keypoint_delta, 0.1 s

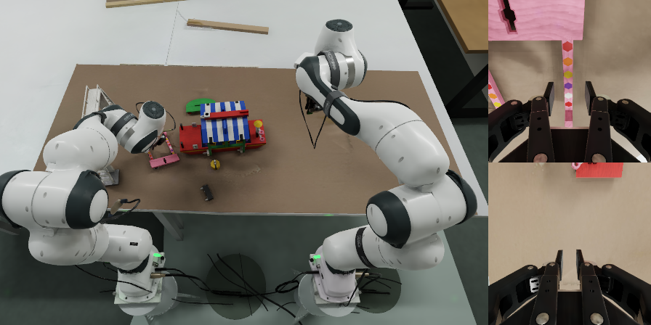R 250 847 657, -1 100 -1, -12 1 99, 20. L -392 1084 624, -33 94 12, -87 -25 -43, 39. Camera 1126, 2 89 46, 100 -2 0

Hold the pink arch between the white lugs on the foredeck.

R500500500499500504501500495 L495511506506501500498499496
